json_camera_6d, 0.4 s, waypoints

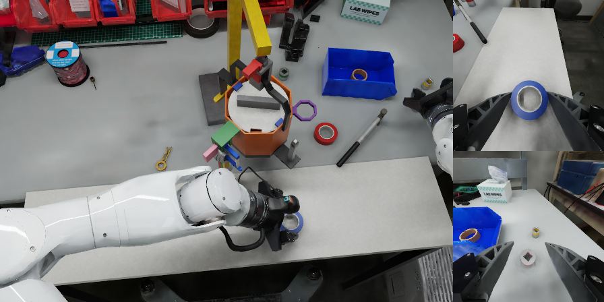R 510 -148 994, 19 -48 86, 97 21 -10, 51. L 147 162 902, 60 25 76, 16 89 -42, 58. Camera 899, 0 -44 -90
{"right": {"position": [0.510, -0.148, 0.994], "rotation": [0.130, -0.851, -0.508, 0.973, 0.209, -0.102], "gripper": 0.051}, "left": {"position": [0.147, 0.162, 0.902], "rotation": [0.782, -0.373, -0.499, 0.158, 0.893, -0.421], "gripper": 0.058}}

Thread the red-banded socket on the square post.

{"right": {"position": [0.510, -0.148, 0.994], "rotation": [0.132, -0.852, -0.507, 0.973, 0.210, -0.100], "gripper": 0.052}, "left": {"position": [0.148, 0.163, 0.904], "rotation": [0.784, -0.371, -0.498, 0.156, 0.894, -0.420], "gripper": 0.023}}
